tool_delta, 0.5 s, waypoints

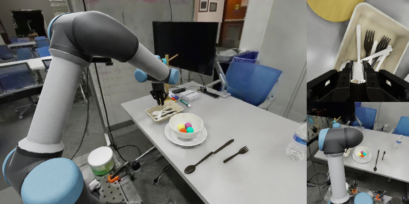R 21 497 871, 10 99 1, 81 -7 -58, 18. Camera 575, -3 49 87, 100 5 0

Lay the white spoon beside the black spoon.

R515504546500500500499
